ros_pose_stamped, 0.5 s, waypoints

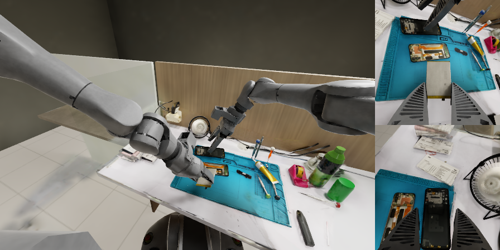R 397 -88 66, 5 46 -89, 99 -12 0, 86. L 158 -34 85, 28 -46 -84, -37 -86 34, 59. Base. Camera -236 28 569, 86 1 -52, 1 -100 1
right_pose: {position: {x: 0.3967, y: -0.0884, z: 0.0661}, orientation: {x: -0.727, y: -0.645, z: -0.176, w: 0.158}}
right_gripper: {position: 0.0863}
left_pose: {position: {x: 0.1577, y: -0.0335, z: 0.0849}, orientation: {x: 0.947, y: -0.155, z: 0.185, w: 0.212}}
left_gripper: {position: 0.0588}
base: {forward: 0.0000, left: 0.0000, turn_left: 0.000}

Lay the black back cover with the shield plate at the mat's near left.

right_pose: {position: {x: 0.3945, y: -0.0863, z: 0.0307}, orientation: {x: -0.727, y: -0.646, z: -0.176, w: 0.153}}
right_gripper: {position: 0.0883}
left_pose: {position: {x: 0.1576, y: -0.0334, z: 0.0847}, orientation: {x: 0.947, y: -0.154, z: 0.185, w: 0.211}}
left_gripper: {position: 0.0526}
base: {forward: -0.0002, left: 0.0001, turn_left: 0.000}
